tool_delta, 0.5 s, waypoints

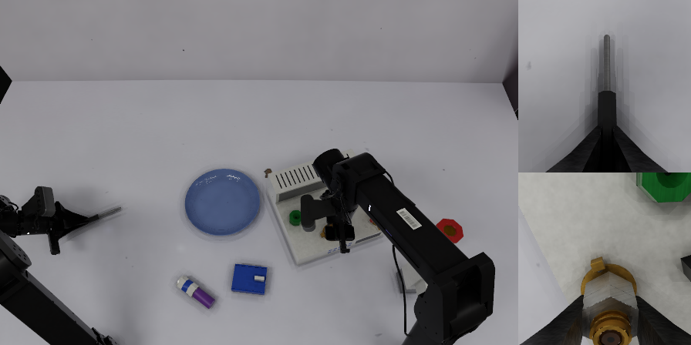R 169 798 336, 0 100 0, 1 0 100, 34. L -451 862 380, 69 64 32, 42 0 -91, 13. Camera 877, 0 85 52, 100 1 0

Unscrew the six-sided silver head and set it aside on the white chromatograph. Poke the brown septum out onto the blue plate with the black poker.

R502500471500501490488 L509501493500500500488
